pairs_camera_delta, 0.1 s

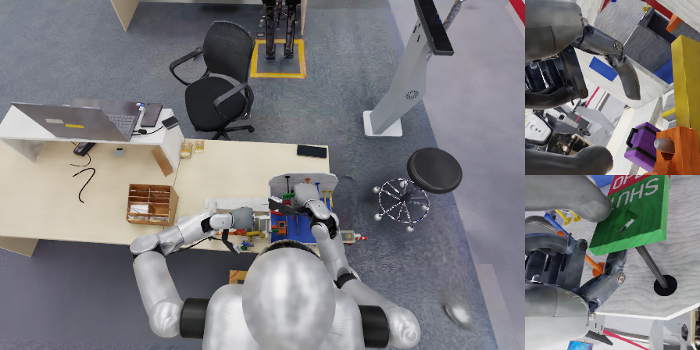R 115 86 1131, -17 33 93, -8 -94 32, 6, tips 41 134 91, 40 145 114, 15 109 55, -1 115 59, -24 114 57. L -69 201 1235, 7 -9 99, -100 0 7, 45, tips 43 -116 99, 45 -158 130, 17 -105 64, 1 -110 63, -23 -110 63. Camera 1316, -1 -47 -88

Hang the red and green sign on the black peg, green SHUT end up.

R: position x=+0 y=-3 z=+1 rotation rx=+0.3 ry=-0.3 rz=+0.1 grip=-6 thumb thumb_x=+0 thumb_y=+0 thumb_z=+1 index index_x=+0 index_y=+0 index_z=+0 | L: position x=+0 y=+0 z=+0 grip=+5 thumb thumb_x=+0 thumb_y=+0 thumb_z=-1 index index_x=+0 index_y=+1 index_z=+0
